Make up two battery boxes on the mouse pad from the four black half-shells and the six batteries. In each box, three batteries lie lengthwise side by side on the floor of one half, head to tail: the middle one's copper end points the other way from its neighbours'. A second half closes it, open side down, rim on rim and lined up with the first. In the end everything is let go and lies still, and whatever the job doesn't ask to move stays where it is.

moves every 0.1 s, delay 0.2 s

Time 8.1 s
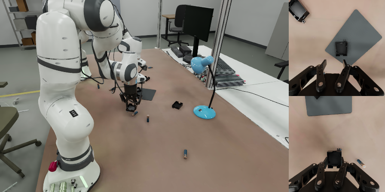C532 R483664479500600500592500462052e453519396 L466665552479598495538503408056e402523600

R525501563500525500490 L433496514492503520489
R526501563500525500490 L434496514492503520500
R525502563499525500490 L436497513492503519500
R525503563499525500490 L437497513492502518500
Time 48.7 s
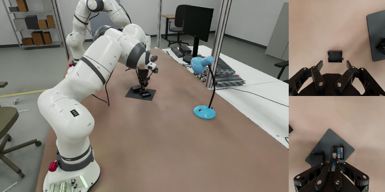C532 R498666533499600500542501409013e476554424 L502669602500600501449500414088e412528615

R505511503 L504520499
R500506501 L502513500500501500460
R501503502 L502507500500501500460
R502502501500500499514 L502502500500500500460
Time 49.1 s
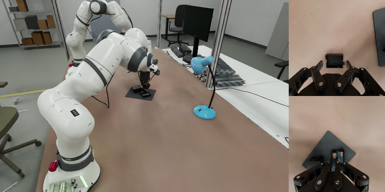C532 R501671534499600500543500409013e477558425 L503677601500600500449500414085e416532615

R501502501500500499509 L501501500500500501460
R500501501500500499509 L501499500500500501460
R500499500 L501498500500500500460
R501493500 L501487500500500500460
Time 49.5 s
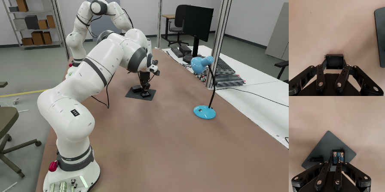C532 R501671534500600500543500410022e476558425 L503677602499600501449500414063e416532615

R501488500 L500478500500500500460
R502482494498502503500 L498468497497499502490
R502481488497503506500 L497467494494497504490
R507478475497510513500 L496469485487493505490
